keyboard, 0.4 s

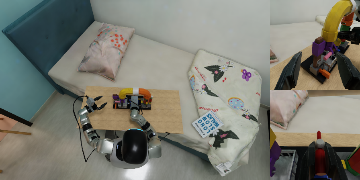R 17 1013 494, 2 26 97, 100 0 -2, 15. L -208 962 447, 78 0 62, 62 0 -78, 60. Camera 1226, 2 87 48, 100 -2 0

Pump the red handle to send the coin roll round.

R> f27 s3 k2 l1 x15 L> x1
